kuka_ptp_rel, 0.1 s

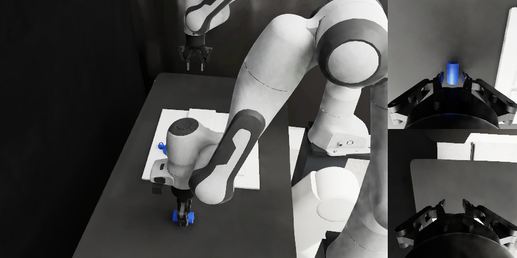R joints -5 19 -20 -120 10 138 12, 529 -491 132, 0 0 -100, -100 -4 0, 48. L joints -15 17 6 -143 -4 160 -52, 461 179 35, 0 0 -100, 2 -100 0, 49. Camera 345 798 880, 11 -76 -64, -99 -15 0

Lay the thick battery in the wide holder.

L: PTP_REL {A1 0.02, A2 0.00, A3 0.02, A4 0.01, A5 -0.02, A6 -0.01, A7 0.06}
L: GRIP(48.8)
